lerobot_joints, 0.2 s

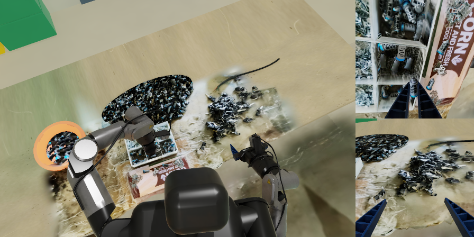R joints 18 -21 -32 -142 122 -70 71, 342 -308 139, 78 24 -57, 26 -96 -4, 101. L joints -95 50 -95 -86 -70 -72 -75, 357 139 69, -20 -3 -98, -89 -41 19, 11. Camera 13 6 1215, 41 -2 -91, -10 -99 -2
{"right_j1.pos": 17.9, "right_j2.pos": -20.7, "right_j3.pos": -32.1, "right_j4.pos": -141.8, "right_j5.pos": 122.4, "right_j6.pos": -70.4, "right_j7.pos": 71.4, "right_grip.pos": 100, "left_j1.pos": -95.0, "left_j2.pos": 50.2, "left_j3.pos": -95.0, "left_j4.pos": -86.2, "left_j5.pos": -69.9, "left_j6.pos": -72.2, "left_j7.pos": -75.4, "left_grip.pos": 11}

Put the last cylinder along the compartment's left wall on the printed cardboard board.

{"right_j1.pos": 17.9, "right_j2.pos": -20.7, "right_j3.pos": -32.1, "right_j4.pos": -141.8, "right_j5.pos": 122.4, "right_j6.pos": -70.4, "right_j7.pos": 71.4, "right_grip.pos": 100, "left_j1.pos": -95.1, "left_j2.pos": 52.5, "left_j3.pos": -95.5, "left_j4.pos": -91.5, "left_j5.pos": -70.9, "left_j6.pos": -70.8, "left_j7.pos": -78.1, "left_grip.pos": 0}
